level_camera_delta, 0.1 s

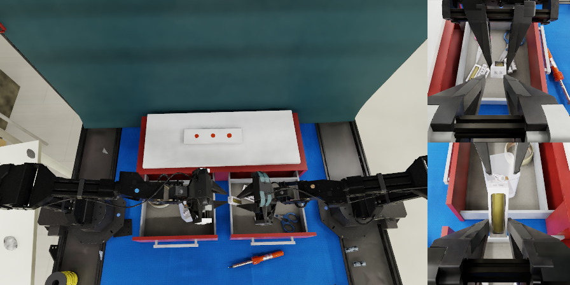R 76 809 162, -81 59 -1, -1 0 100, 19. L 28 766 165, 85 53 5, 4 2 -100, 20. Camera 1012, 0 91 41, 100 0 0

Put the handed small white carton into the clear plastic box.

R499494496500499502485 L502500494499501499499
